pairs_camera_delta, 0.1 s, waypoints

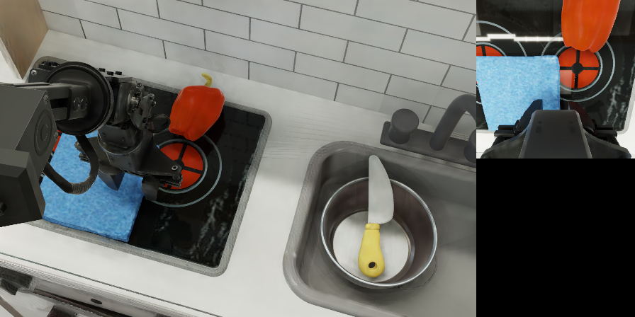R -101 22 674, 0 43 90, 96 26 -12, 32. Camera 648, 0 -45 -89

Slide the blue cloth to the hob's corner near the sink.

position x=+1 y=+8 z=+11 rotation rx=-0.6 ry=-0.2 rz=-0.5 grip=-1
